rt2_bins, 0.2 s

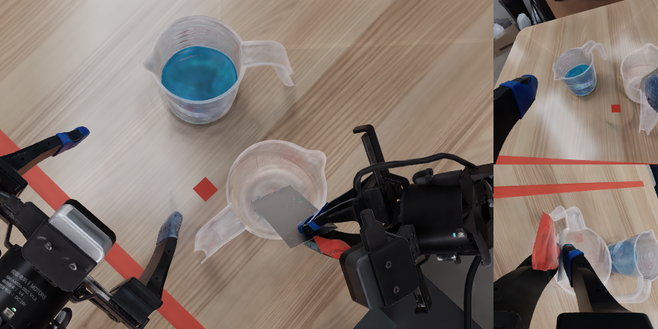R 179 -128 133, 59 58 -56, 80 -34 50, 2. L 305 -52 203, 14 -95 -29, -96 -5 -28, 90. Camera 136 -9 816, 17 -18 -97, -72 -69 0

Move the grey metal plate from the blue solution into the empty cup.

0 129 126 122 128 128 128 255 128 128 128 128 128 128 0
